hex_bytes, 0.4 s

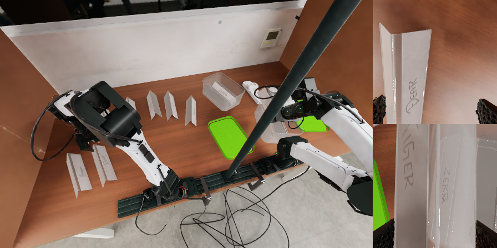R 400 524 454, -4 85 53, 100 1 6, 61. L -372 583 344, 0 100 0, 77 0 64, 75. Camera 667, 0 79 61, 100 0 0

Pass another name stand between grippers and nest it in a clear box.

7E88DF7F276E7FB8E25DC82573882D7FD808885283
